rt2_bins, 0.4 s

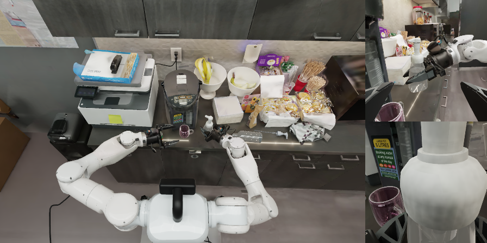R 558 -135 101, 72 64 -27, 67 -75 1, 38. L 441 36 190, 26 -96 -12, -96 -26 -3, 86. Camera -174 -25 1209, 57 2 -82, 2 -100 -1

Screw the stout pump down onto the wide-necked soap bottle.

0 157 102 99 123 129 74 175 112 126 122 135 131 171 2
